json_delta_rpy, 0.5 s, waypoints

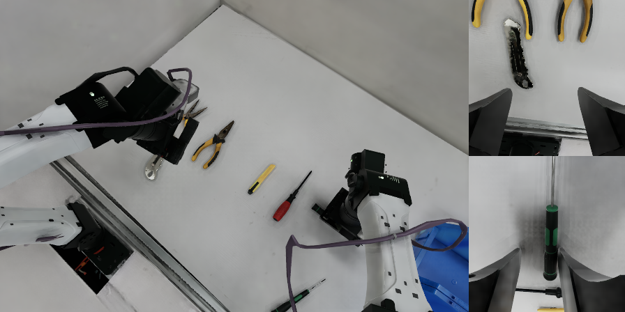R 416 -116 15, 3 -15 -99, -100 2 -3, 44. L 268 275 138, 40 7 -91, 15 -99 -1, 78. Camera 155 -24 759, 28 24 -93, 63 -77 -1

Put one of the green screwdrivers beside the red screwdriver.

{"right": {"position": {"x": 1.0, "y": 1.0, "z": -0.9}, "grip": 0.00}, "left": {"position": {"x": -0.2, "y": 0.0, "z": -0.1}, "rotation": {"roll": 0.0, "pitch": 0.1, "yaw": 0.0}, "grip": 0.87}}
